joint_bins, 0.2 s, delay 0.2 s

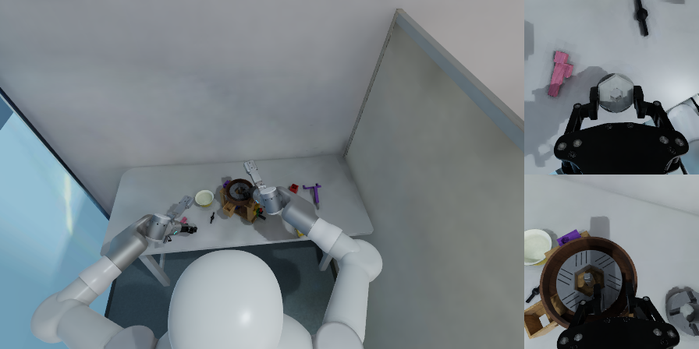R joints 78 26 -79 -78 97 39 -31, 639 -23 176, 68 34 -65, 45 -89 0, 29. L joints -63 57 72 -97 -95 54 23, 516 234 71, 46 -20 -86, -39 -92 0, 38. Camera -57 -51 1142, 63 -3 -78, -3 -100 1

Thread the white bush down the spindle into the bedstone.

126 128 136 128 142 125 124 100 132 134 126 124 130 113 118 0
